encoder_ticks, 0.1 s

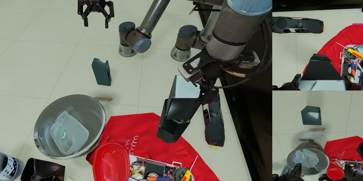R joints 46 -128 111 -94 -70 -40, 371 -271 417, 49 -1 -87, 3 100 0, 88. L joints 75 -69 57 -78 -89 75, 646 144 379, 0 0 -100, 100 -3 0, 81. Camera 957 -23 781, -59 -7 -80, -12 99 0
2569,596,3307,975,1255,1588,88,2902,1260,2695,1161,1031,2900,81

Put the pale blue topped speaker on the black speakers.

2569,596,3307,975,1255,1588,88,2902,1263,2679,1176,1030,2900,88
